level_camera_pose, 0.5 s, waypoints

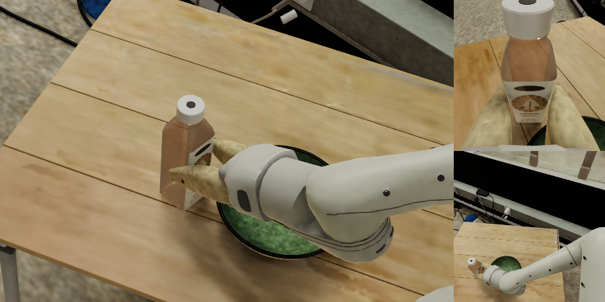R 38 749 590, -64 47 61, 69 -1 73, 67. Camera 853, 9 78 63, 99 -11 0
R510687397436547561569499573067

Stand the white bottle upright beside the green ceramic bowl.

R509687398436547561569500573028
